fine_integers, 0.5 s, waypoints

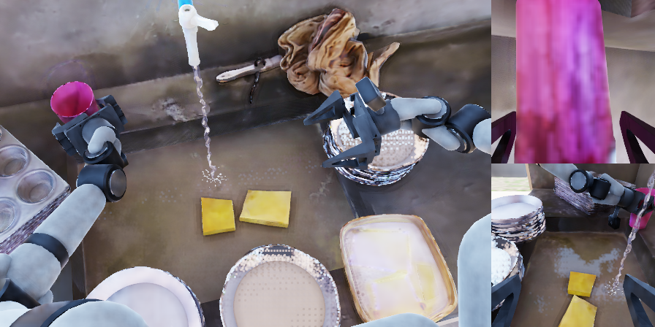R 393 -153 276, -4 98 -21, 100 4 0, 89. L 631 280 177, 83 44 -36, -47 88 -1, 88. Camera 22 70 906, 49 -12 -86, -24 -97 0
39258,-15250,27647,-13314,-13872,-10743,8859,63092,27994,17732,-4764,18900,3160,8830

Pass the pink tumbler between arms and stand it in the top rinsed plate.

39244,-15284,27656,-13333,-13878,-10740,8908,64147,28390,17236,-4615,18916,3171,9000
